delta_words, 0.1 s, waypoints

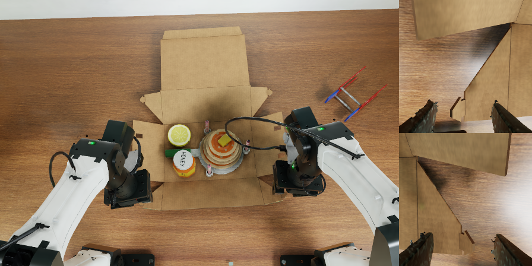R 180 804 163, -17 97 -18, 99 16 -6, 49. L -170 805 142, 21 96 -17, 97 -18 15, 48. Camera 867, -3 93 36, 100 3 0

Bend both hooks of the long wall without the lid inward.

R left 2 down 4 near 8 tipnear 2 close 1 L right 1 down 4 near 3 tipnear 1 close 1
